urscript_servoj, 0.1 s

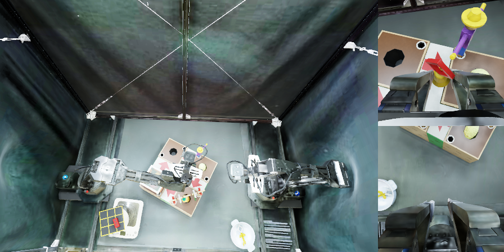R joints 0 -41 24 0 93 1, -3 -289 285, 2 22 -98, 100 0 2, 17. L joints -6 29 -13 46 75 -98, 99 -40 147, 69 -14 -71, -20 -98 1, 21. Camera -220 -21 1244, 43 -1 -90, 3 -100 3
servoj([0.0067, -0.7162, 0.4260, -0.0074, 1.6250, 0.0185]) # right
rq_move(181) # right
servoj([-0.0971, 0.5014, -0.2329, 0.8107, 1.3071, -1.7037]) # left
rq_move(167) # left

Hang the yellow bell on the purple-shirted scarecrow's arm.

rq_move(177) # right
servoj([-0.1031, 0.4985, -0.2309, 0.8187, 1.3043, -1.7027]) # left
rq_move(220) # left
